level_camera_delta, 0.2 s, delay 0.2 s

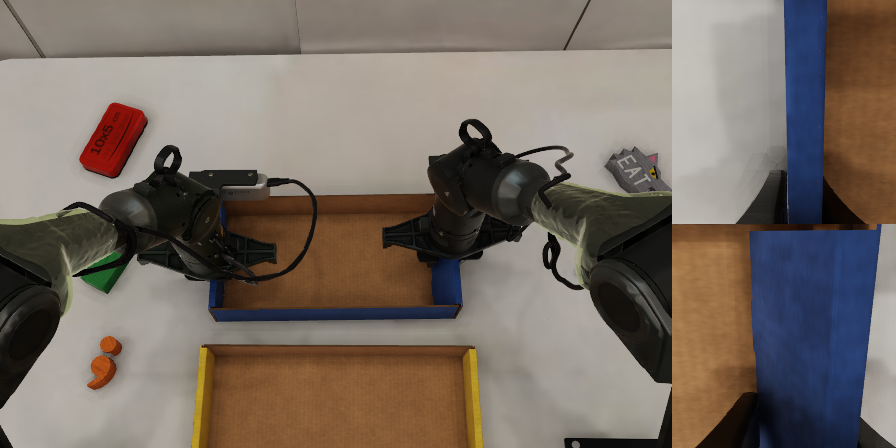R 122 831 315, 0 100 -1, 100 0 4, 26. L -169 835 297, -2 100 3, 100 2 1, 8. Camera 857, -2 92 40, 100 2 0

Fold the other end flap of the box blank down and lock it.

R507500498500503500474 L504510494497499500492
